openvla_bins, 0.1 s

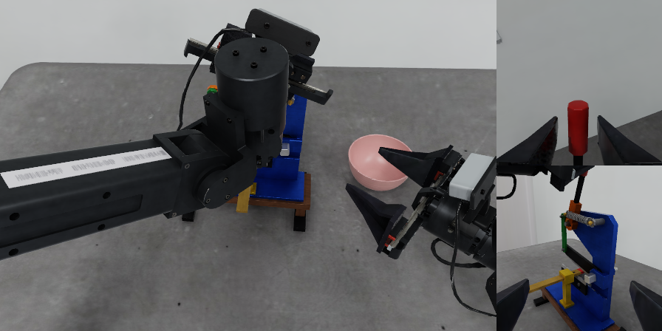R 154 9 543, -76 -49 43, 65 -55 52, 79. L 19 -160 537, 8 -74 67, 92 31 23, 31. Camera 618, 0 -67 -74

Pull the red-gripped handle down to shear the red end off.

128 128 128 128 128 128 227 128 128 128 128 128 128 0
